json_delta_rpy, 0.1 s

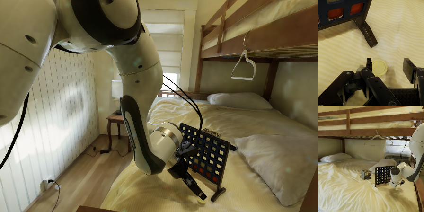R 545 -205 146, 21 -67 -71, -76 -57 32, 52. Camera 32 -293 640, 83 48 -28, 51 -86 4

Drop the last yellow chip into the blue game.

{"arm": {"position": {"x": -0.2, "y": -1.1, "z": -3.2}, "rotation": {"roll": -0.1, "pitch": 0.0, "yaw": 0.1}}}
